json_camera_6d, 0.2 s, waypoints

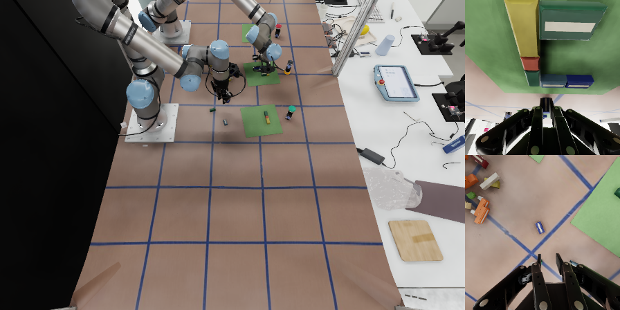R -54 -289 1242, 0 46 89, 68 65 -34, 34. L 173 -600 1466, -11 -29 95, -99 13 -7, 15. Camera 1033, 0 -47 -88
{"right": {"position": [-0.054, -0.289, 1.242], "rotation": [0.732, -0.603, 0.318, 0.681, 0.650, -0.337], "gripper": 0.034}, "left": {"position": [0.173, -0.600, 1.466], "rotation": [0.104, 0.949, 0.298, -0.989, 0.130, -0.071], "gripper": 0.015}}

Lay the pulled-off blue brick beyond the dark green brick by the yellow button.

{"right": {"position": [-0.040, -0.213, 1.217], "rotation": [0.373, -0.821, 0.433, 0.928, 0.332, -0.170], "gripper": 0.034}, "left": {"position": [0.172, -0.607, 1.443], "rotation": [0.164, 0.947, 0.275, -0.983, 0.180, -0.031], "gripper": 0.014}}
